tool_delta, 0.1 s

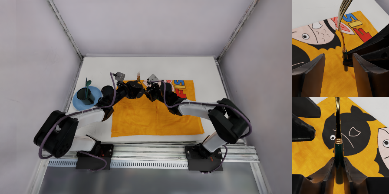R -2 717 440, -71 31 63, 67 2 74, 12. L -56 673 443, 68 9 73, 69 -43 -59, 42. Camera 850, 0 87 49, 100 0 0

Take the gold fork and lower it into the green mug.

R523499501500508498488 L524509517500509500501
